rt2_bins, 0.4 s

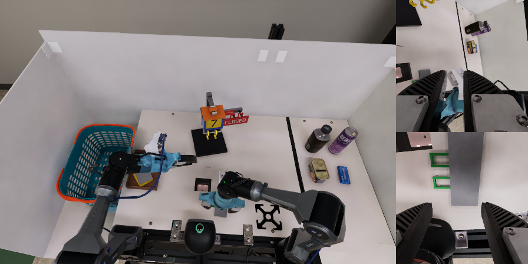R 128 -33 55, 0 6 -100, -9 -99 -6, 68. L 224 81 249, 34 -83 -44, -18 -51 84, 22. Camera -142 44 952, 57 2 -82, 6 -100 1

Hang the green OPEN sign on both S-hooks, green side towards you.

0 126 127 128 125 129 127 72 128 128 128 128 128 128 199
